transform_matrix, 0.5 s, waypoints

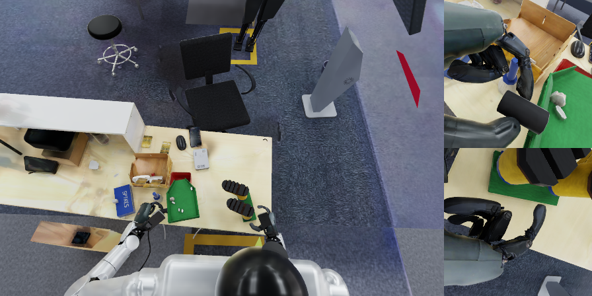R 288 -140 135, 41 80 -43, 89 -46 -1, 65, tips 23 81 132, 2 173 141, -23 94 76, -48 99 82, -69 120 74. L 306 318 168, 22 -74 -64, -97 -18 -14, 21, tips 20 -65 80, 9 -133 136, -18 -101 65, -33 -120 76, -54 -128 64. Camera 46 55 1357, 45 -2 -89, -1 -100 2
right matrix: 0.201 0.889 0.411 0.288 0.379 -0.458 0.804 -0.140 0.903 -0.006 -0.429 0.135; gripper: 0.065; thumb: 0.023 0.081 0.132; index: 0.002 0.173 0.141; middle: -0.023 0.094 0.076; ring: -0.048 0.099 0.082; little: -0.069 0.120 0.074
left matrix: 0.011 -0.975 0.223 0.306 -0.652 -0.176 -0.737 0.318 0.758 -0.138 -0.638 0.168; gripper: 0.021; thumb: 0.020 -0.065 0.080; index: 0.009 -0.133 0.136; middle: -0.018 -0.101 0.065; ring: -0.033 -0.120 0.076; little: -0.054 -0.128 0.064

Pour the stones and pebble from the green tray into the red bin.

right matrix: 0.199 0.889 0.412 0.288 0.379 -0.458 0.805 -0.141 0.904 -0.004 -0.428 0.136; gripper: 0.070; thumb: 0.023 0.082 0.132; index: 0.002 0.172 0.141
left matrix: 0.143 -0.983 0.117 0.319 -0.627 -0.182 -0.757 0.321 0.766 0.035 -0.642 0.194; gripper: 0.000
